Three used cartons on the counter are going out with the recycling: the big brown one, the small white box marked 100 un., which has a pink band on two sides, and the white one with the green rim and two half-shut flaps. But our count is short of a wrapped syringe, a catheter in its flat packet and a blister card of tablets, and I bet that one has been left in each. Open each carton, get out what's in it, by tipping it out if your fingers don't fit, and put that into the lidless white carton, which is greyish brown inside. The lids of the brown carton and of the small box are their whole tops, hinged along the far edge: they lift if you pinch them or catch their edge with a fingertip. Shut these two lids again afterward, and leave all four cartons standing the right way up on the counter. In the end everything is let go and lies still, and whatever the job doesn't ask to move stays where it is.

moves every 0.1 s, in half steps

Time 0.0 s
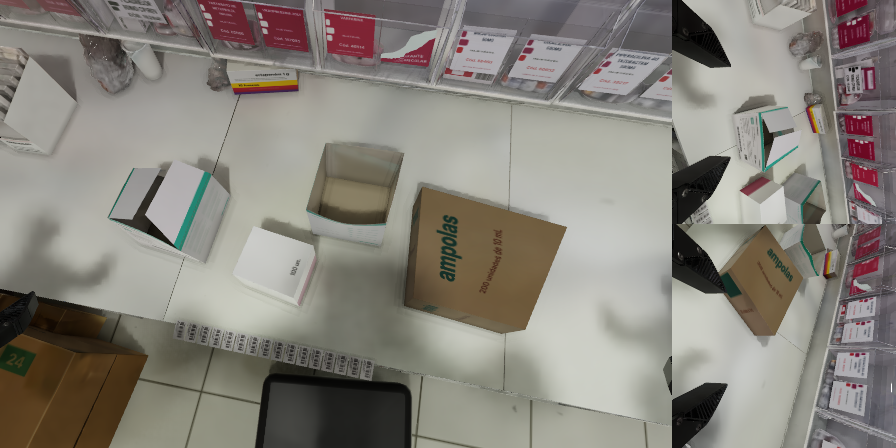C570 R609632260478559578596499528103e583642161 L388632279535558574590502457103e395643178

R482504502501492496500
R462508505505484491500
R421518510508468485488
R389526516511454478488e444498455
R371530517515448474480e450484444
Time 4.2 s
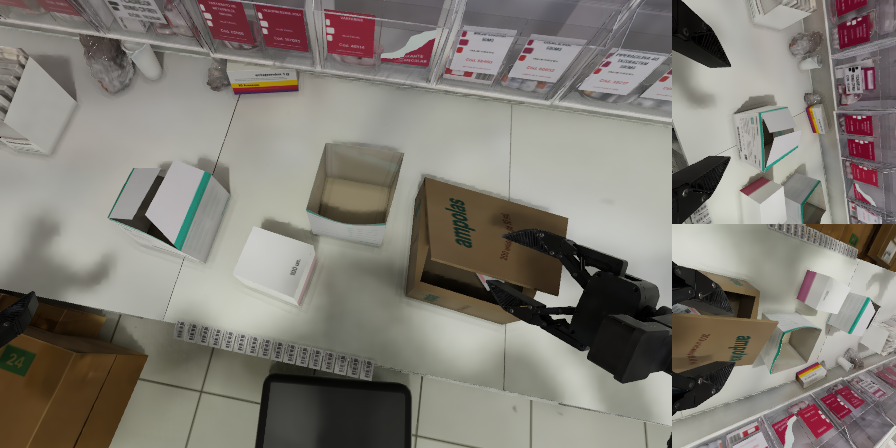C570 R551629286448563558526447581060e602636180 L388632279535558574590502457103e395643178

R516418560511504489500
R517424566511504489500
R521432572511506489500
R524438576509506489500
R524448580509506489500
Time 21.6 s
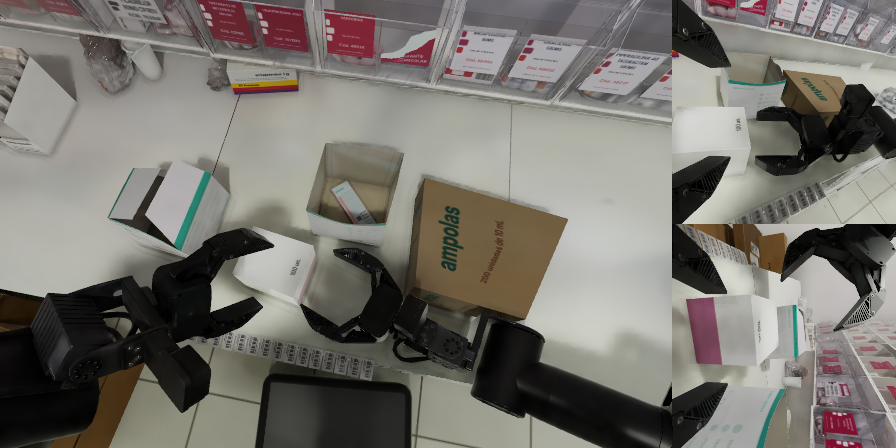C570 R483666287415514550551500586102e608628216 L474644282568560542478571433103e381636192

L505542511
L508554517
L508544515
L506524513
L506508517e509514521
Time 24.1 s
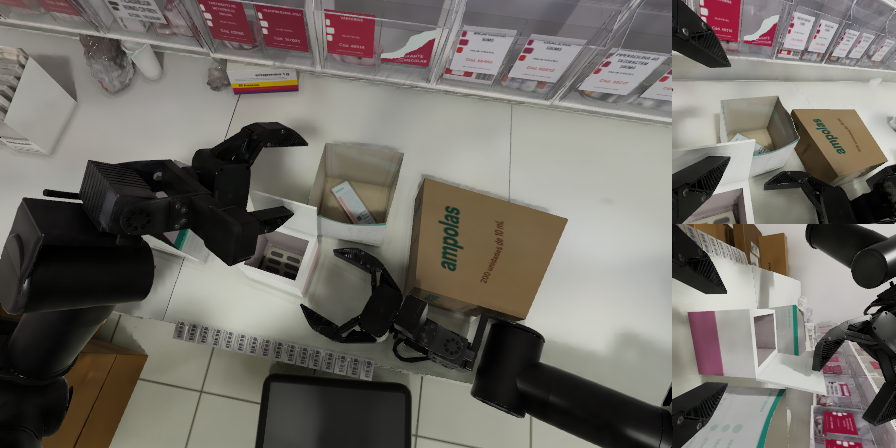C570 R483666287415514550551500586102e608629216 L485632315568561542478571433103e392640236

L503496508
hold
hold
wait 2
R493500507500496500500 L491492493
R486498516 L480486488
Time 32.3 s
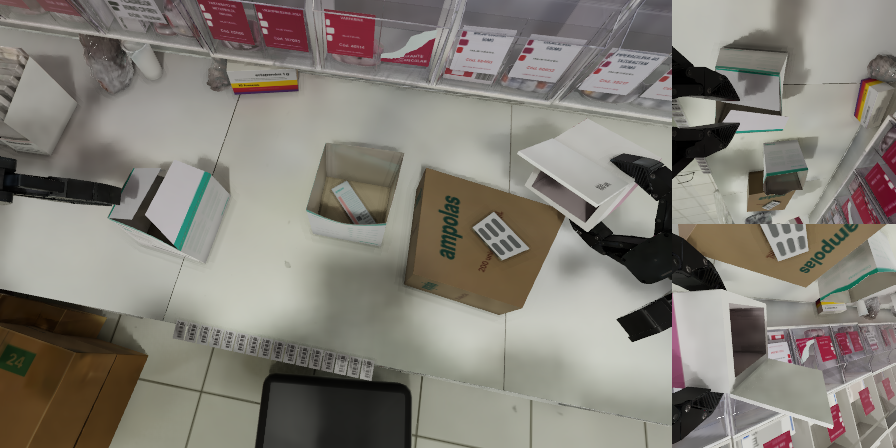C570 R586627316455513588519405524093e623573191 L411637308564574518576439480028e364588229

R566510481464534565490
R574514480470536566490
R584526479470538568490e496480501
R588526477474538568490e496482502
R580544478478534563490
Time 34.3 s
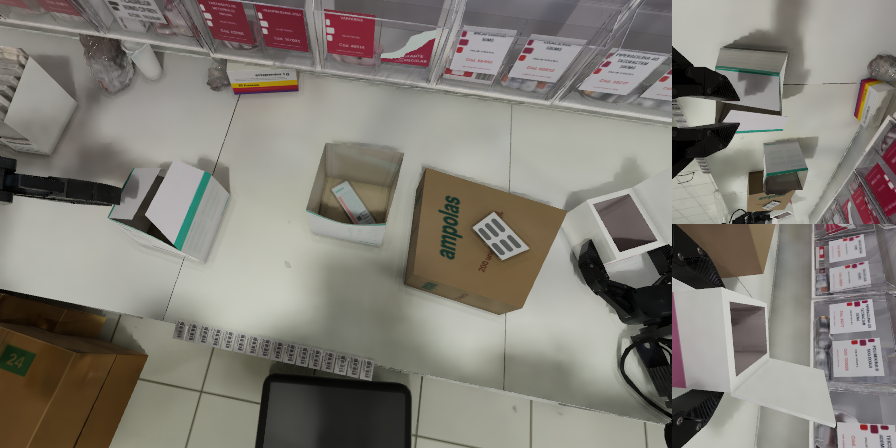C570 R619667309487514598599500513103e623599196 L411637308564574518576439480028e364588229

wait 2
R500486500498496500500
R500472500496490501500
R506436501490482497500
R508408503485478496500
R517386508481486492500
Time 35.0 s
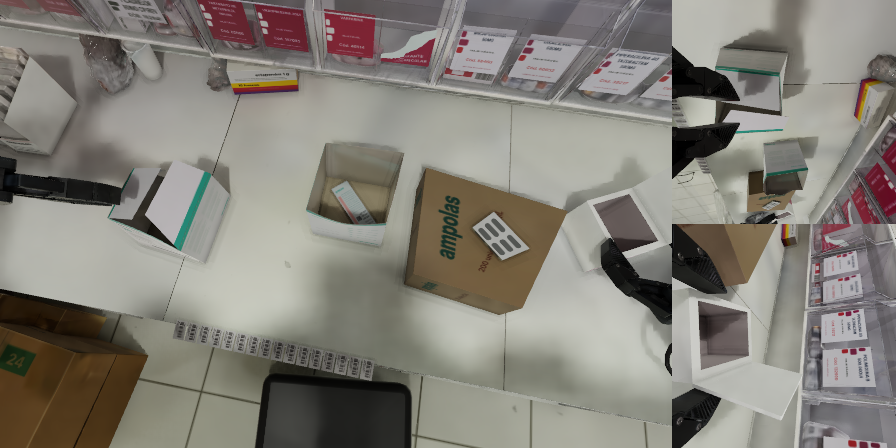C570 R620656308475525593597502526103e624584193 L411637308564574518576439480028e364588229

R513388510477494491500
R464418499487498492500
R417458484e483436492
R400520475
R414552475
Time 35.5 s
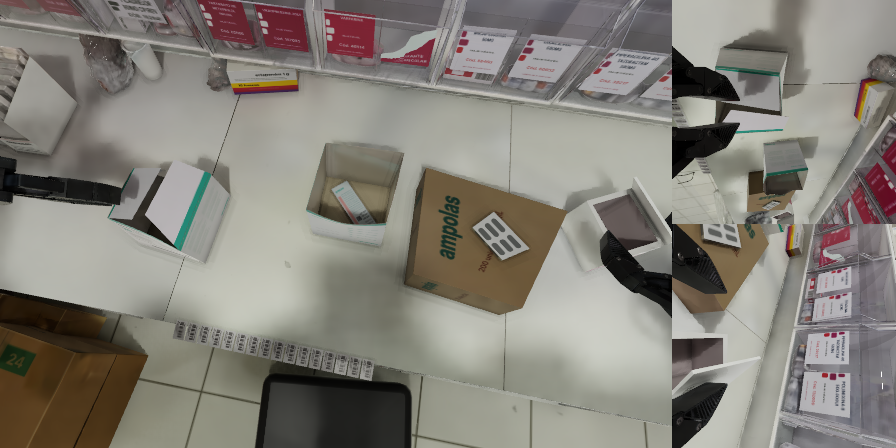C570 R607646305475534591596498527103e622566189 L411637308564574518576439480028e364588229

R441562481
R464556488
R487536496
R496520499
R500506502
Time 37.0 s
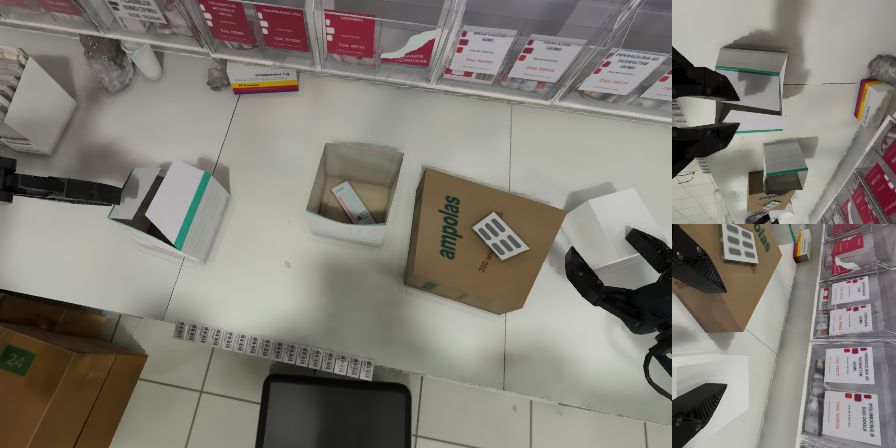C570 R600654302474537589596500527103e622569191 L411637308564574518576439480028e364588229

R470448502481492490500
R444446505469484482489
R424462502457480475489
R414462503454478474483
R411466501454476472488
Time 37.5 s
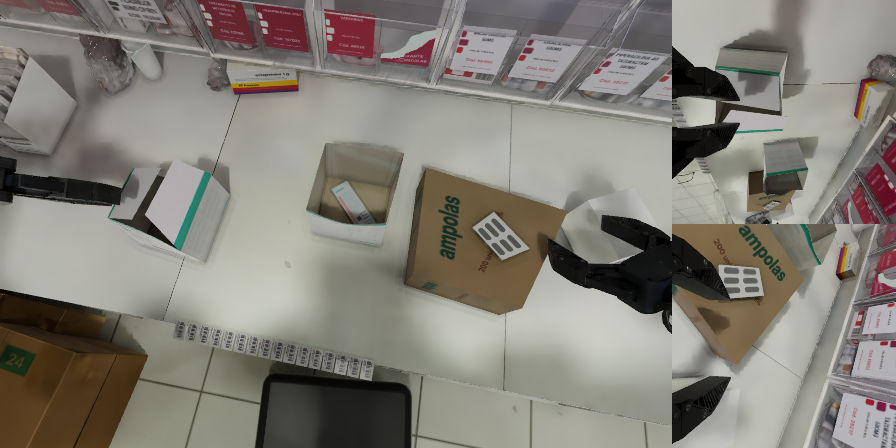C570 R586648301474572565592497540089e612546194 L411637308564574518576439480028e364588229

R412470503454474472486
R412472503452474474490
R420478504452476474487
R422482504454476474490
R442490503467482480491
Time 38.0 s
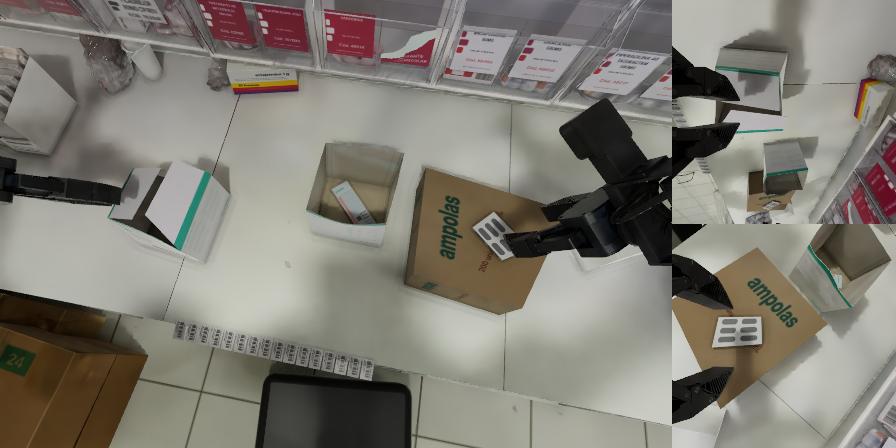C570 R568643299483595526583500556073e593528219 L411637308564574518576439480028e364588229

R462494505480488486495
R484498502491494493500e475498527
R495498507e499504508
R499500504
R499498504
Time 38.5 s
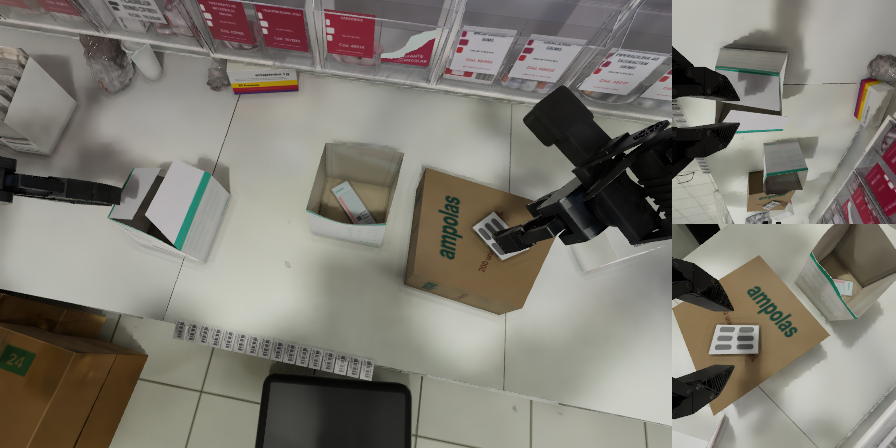C570 R563643299487598516580500560068e585526227 L411637308564574518576439480028e364588229

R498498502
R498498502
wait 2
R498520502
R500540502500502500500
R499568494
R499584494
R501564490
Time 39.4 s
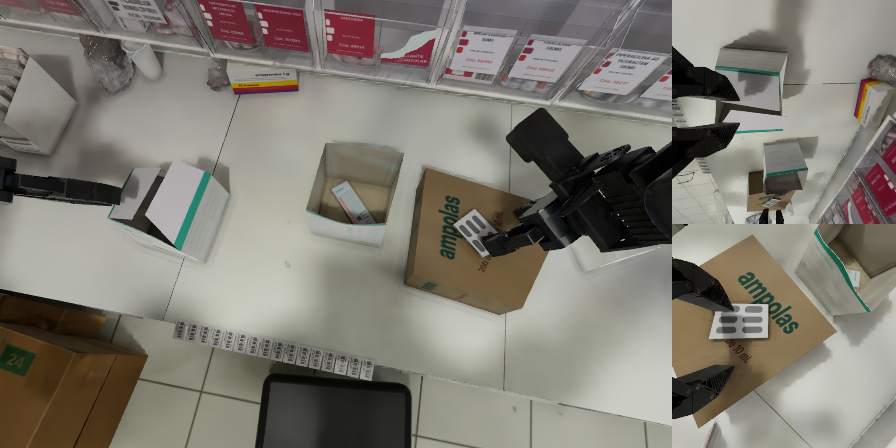C570 R563655301488598518580499560068e587531232 L411637308564574518576439480028e364588229

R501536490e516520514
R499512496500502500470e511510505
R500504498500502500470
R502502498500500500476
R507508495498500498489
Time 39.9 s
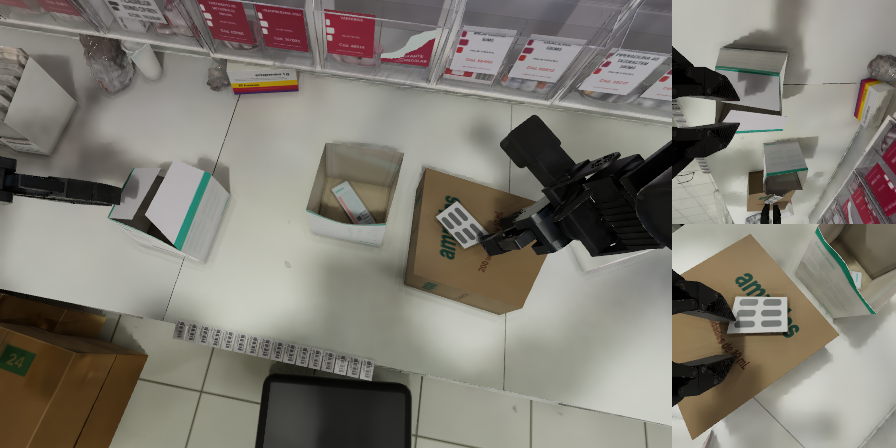C570 R562656300486597518580500560043e589532233 L411637308564574518576439480028e364588229

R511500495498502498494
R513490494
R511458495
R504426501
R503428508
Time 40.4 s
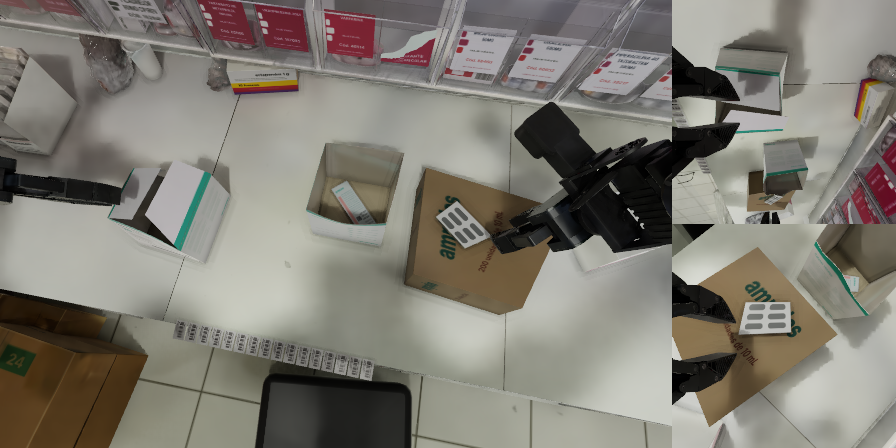C570 R563648299487598516581501559038e588529229 L411637308564574518576439480028e364588229

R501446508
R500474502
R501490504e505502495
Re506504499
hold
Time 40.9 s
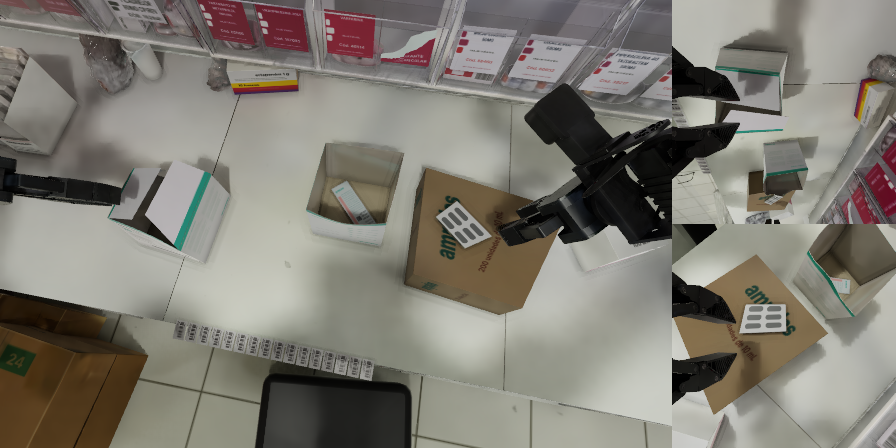C570 R563642300487598517581500559038e587527226 L411637308564574518576439480028e364588229

hold
hold
R486500504500498498507
R473500510500498498507
R442500520500496500525
R419502529500494500522
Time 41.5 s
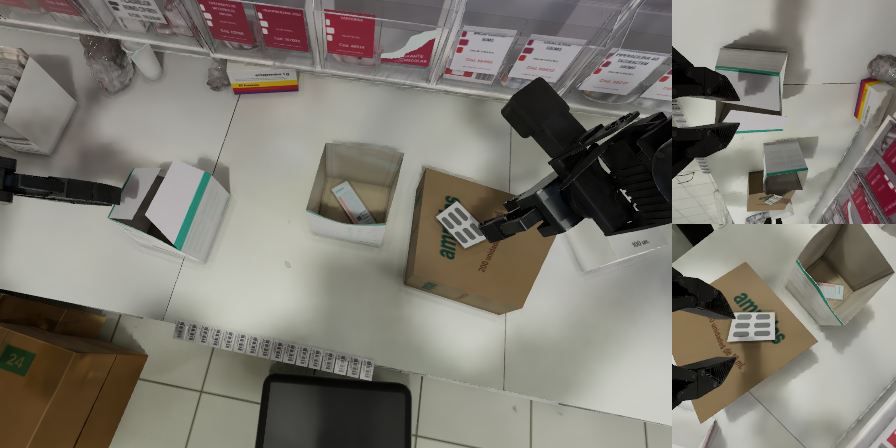C570 R555642302487598517580500560054e583527230 L411637308564574518576439480028e364588229

R438538522500494500519
R467574512500498500509
R489576495
R495562491e516534532
R499536494e516524518
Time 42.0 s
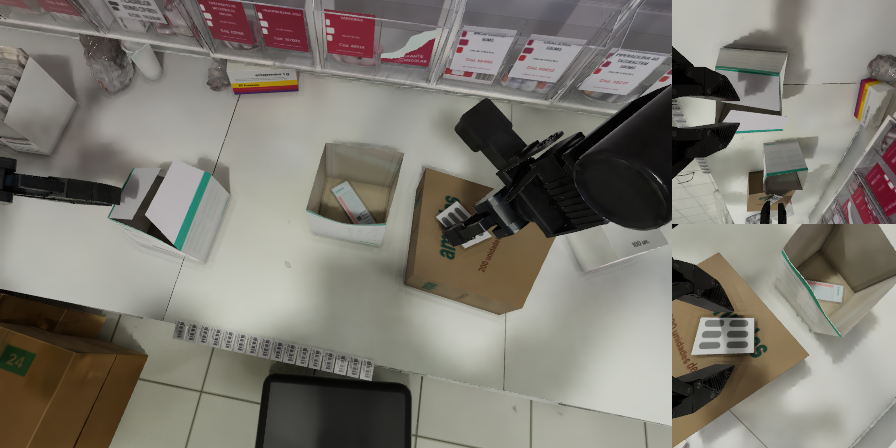C570 R549656305488598517579499561067e580532240 L411637308564574518576439480028e364588229

R495520495
R498506498500498500471
R498502498500498500471
R498500498500500500478
R498502496498500500490
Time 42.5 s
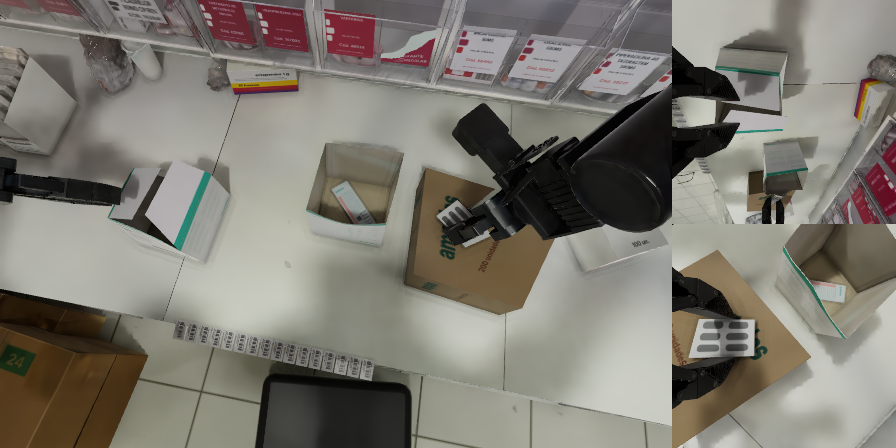C570 R549657305487598517579499561048e581534241 L411637308564574518576439480028e364588229

R498494496498500500490
R498484496500500500490
R500450500
R500422502
R499426508
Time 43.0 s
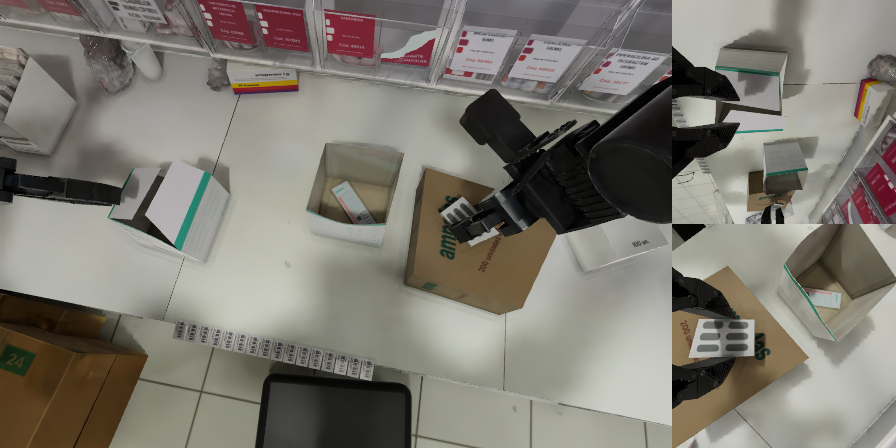C570 R549648304487598516579501561048e581530237 L411637308564574518576439480028e364588229

R499444510
R501472504e503496490
R501488504e506502497
R498496502
hold
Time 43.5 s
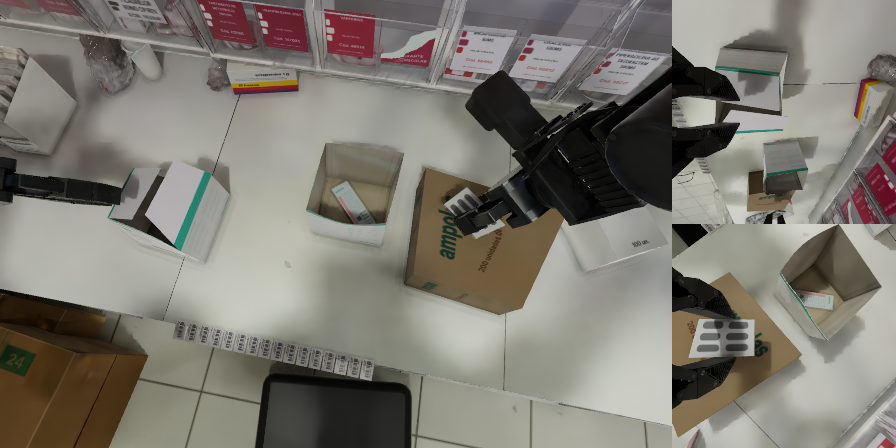C570 R548643305487598517579500561048e579528235 L411637308564574518576439480028e364588229

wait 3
R485498508
R468498514500502500490
R429496529500504500490
R400494541500506500490
R383492549500504498490
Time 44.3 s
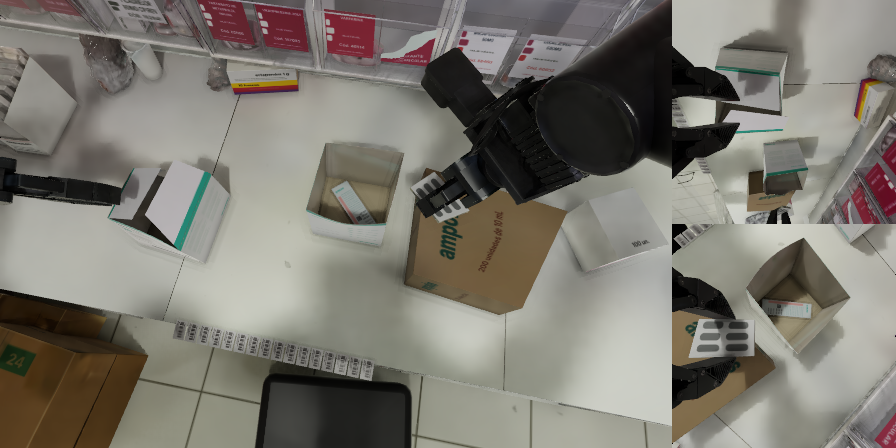C570 R535641310487598518581500558048e570528240 L411637308564574518576439480028e364588229

R382494552500504498490e432534565
R378494554500504498490e440546566
R371496549498506502490
R394518540
R425542532500502500490e464560549
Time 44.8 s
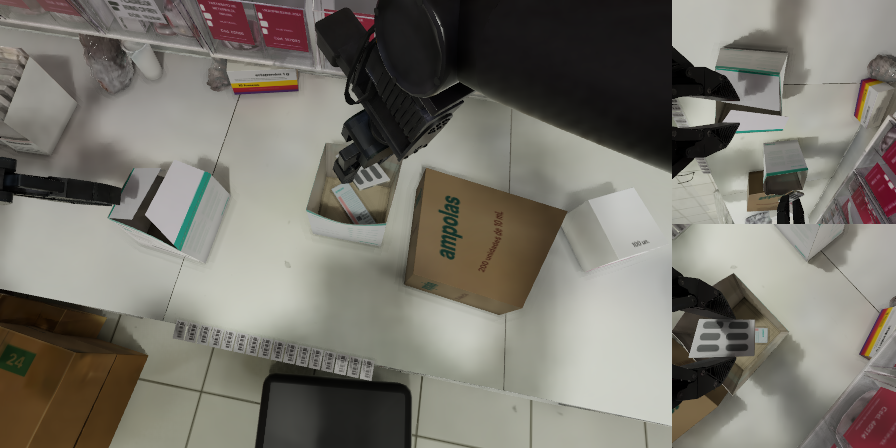C570 R505641324490598519584498554048e550538255 L411637308564574518576439480028e364588229

R464578515e509568551
R482604498
R497614492
R501614490e527576539
R503598492e533578536
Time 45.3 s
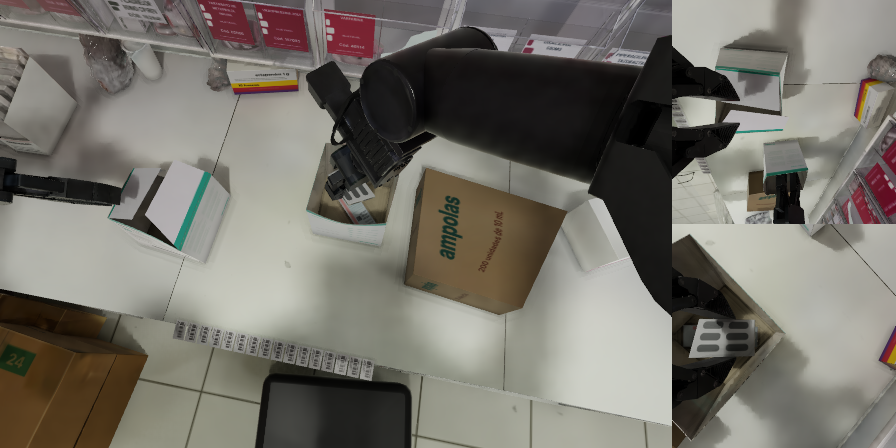C570 R502665326490598519585498553048e553554265 L411637308564574518576439480028e364588229

R492582487
R493550495
R500530498e520540512
R500514502500500500514e525536509
R496508497498502502513
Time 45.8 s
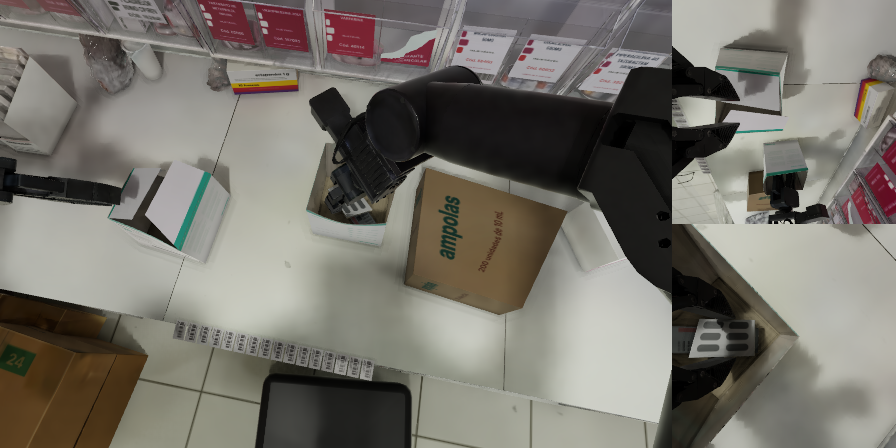C570 R502675325490598518585499553053e557564269 L411637308564574518576439480028e364588229

R496500499500500502510
hold
hold
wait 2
R500482500 L508502513500502498500
R500464500 L518504528498506496500
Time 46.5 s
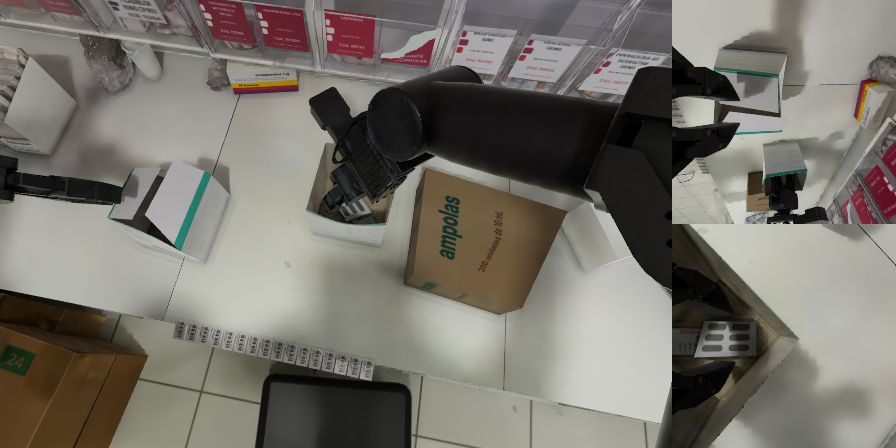C570 R501673325489598517585500553060e558563268 L411638309565574516576438480028e366587233

R500420502 L542506561491512493500
R501386504e518462484 L558500591491514491500
R499364510e516458480 L568496604493516493500
R495360507 L573502594491516493500
R527390490 L563520548494510497500
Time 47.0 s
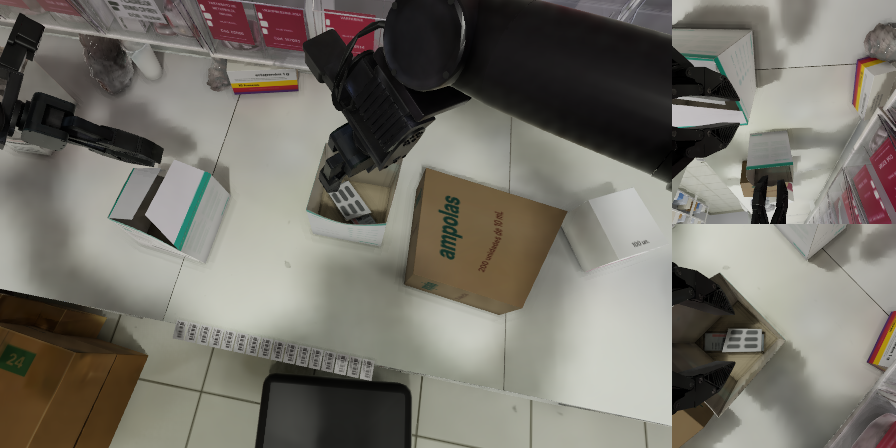C570 R502646323489598517585501553060e563553263 L424642328571570502569431479028e380584257

R557420476 L552530511
R590460450500502500509 L526526497e498500498
R607478440500500500509 L515518494e496492497
R618490432500500500512 L500504498
R616490431500500500508 L504490499
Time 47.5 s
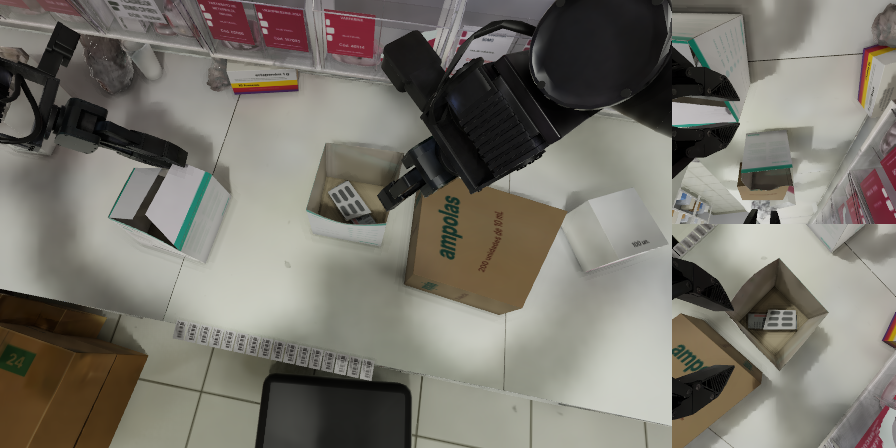C570 R523637312489598518585500553069e583547252 L430646329571570501569430479028e382584259

R616490431500500500510 L510480499500500500489
R614488433500500500507 L514472498500500498489
R614488433500502500509 L512474502502500498482
R612490433500502500507 L512480502502500500487e502474498
R612490433502500500509 L508488501502502500484e502472498
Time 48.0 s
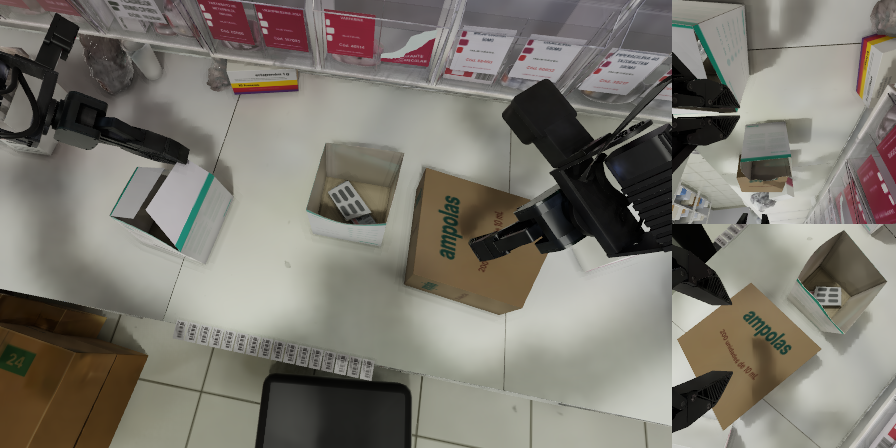C570 R557635293490598517585500553083e610554228 L433642328572569501568429479006e382581259

R610488433502500502507 L496494502502502504491
R605488436500502502509 L506492501504500512500
R599488441502502502507e541554414 L512492498505500522500
R571490459502500502506e523526430 L518486496512502545500
R545490474 L523482493516502562498
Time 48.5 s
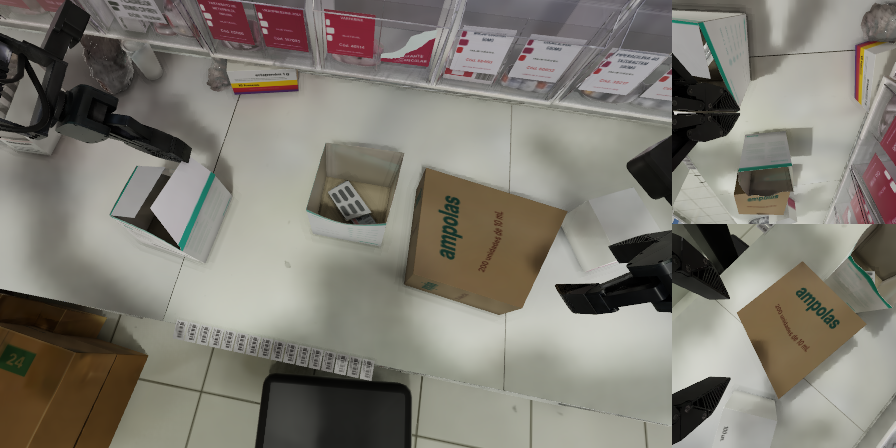C570 R579634279489598517585501553093e621566209 L435640328561579504577441477002e382577258

R523492487 L531484492518502578498e520410495
R507494495 L535484491522500592498e539392503
L530492486523500602498e562386514
Re495484493 L527498478521500604498e590392527
Re495480491 L529506474519502598498e614408540
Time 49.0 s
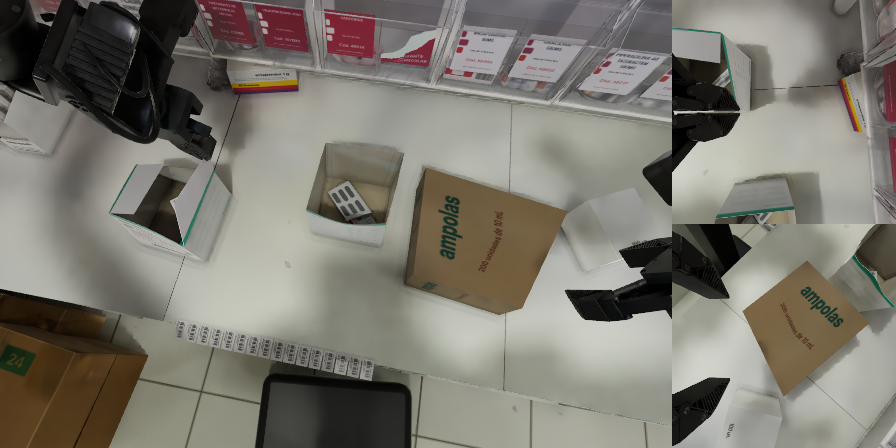C570 R582633277488598517585501553094e621564205 L444637327494598521596512474002e394558261

R502496502 L531512476517506585498
L526510487511504555498
L521508491506504533498
L508504499504502518522
Re492474487 L504504498501502506522e530478496
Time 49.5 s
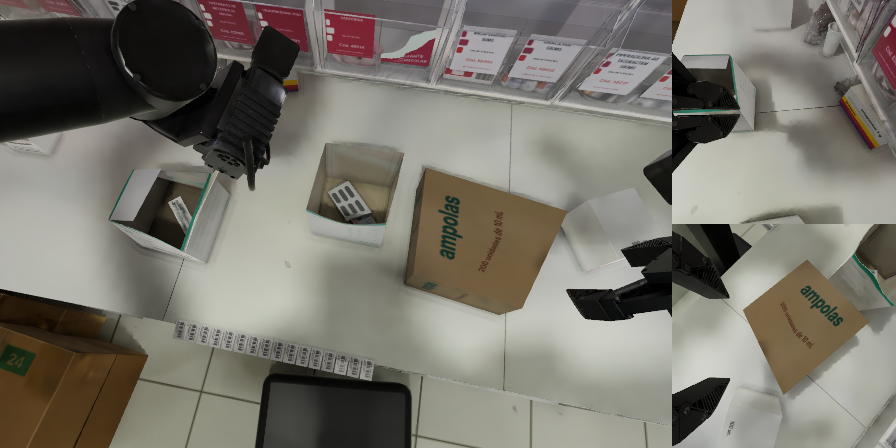C570 R582633277489598518585500553094e621563204 L449640324460587528584547475011e413548268

Re490470487 L508486497500500502517e525470489
R506498499 L514462498500500502506
R500500500 L478460487503502506500
L438466474505500511500
Re488470487 L402496462510500519506e458466455
